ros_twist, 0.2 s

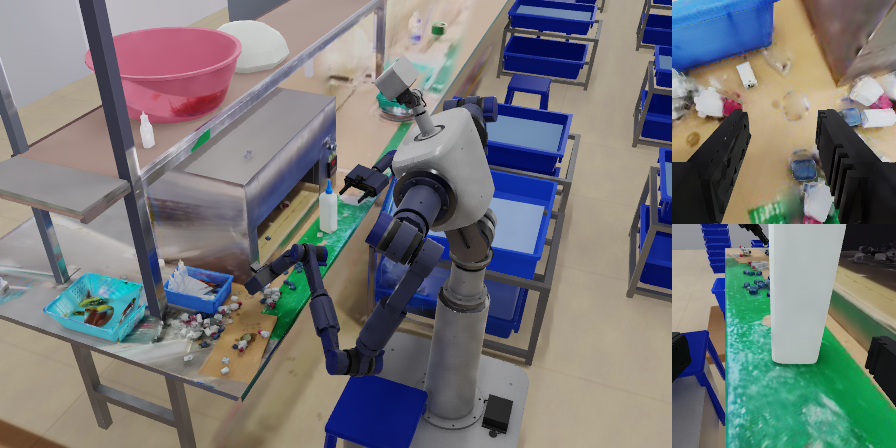R 492 -368 101, 28 93 -23, 96 -28 1, 82. L 594 214 78, 63 -18 -76, -27 -96 0, 29. Base. Camera -222 1524 1354, 31 -76 -56, -93 -38 0

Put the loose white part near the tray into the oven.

right_twist: {linear: {x: 0.000, y: 0.000, z: 0.000}, angular: {x: 0.00, y: 0.00, z: 0.00}}
right_gripper: {position: 0.082}
left_twist: {linear: {x: 0.087, y: 0.156, z: -0.076}, angular: {x: 0.03, y: 0.09, z: 0.05}}
left_gripper: {position: 0.030}
cmd_vel: {linear: {x: 0.000, y: 0.000}, angular: {z: 0.01}}
